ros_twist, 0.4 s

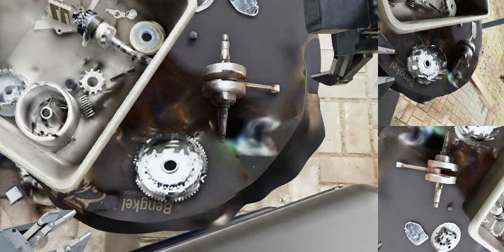R 359 -237 142, 27 39 -88, 95 -23 19, 107. L 199 184 132, 26 -72 -64, -94 -34 0, 32. Camera 157 22 797, 20 -7 -98, -31 -95 0

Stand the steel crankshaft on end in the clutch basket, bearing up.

right_twist: {linear: {x: 0.001, y: 0.058, z: -0.023}, angular: {x: -0.33, y: 0.15, z: 0.63}}
right_gripper: {position: 0.107}
left_twist: {linear: {x: 0.000, y: 0.001, z: 0.000}, angular: {x: 0.00, y: 0.00, z: 0.00}}
left_gripper: {position: 0.032}
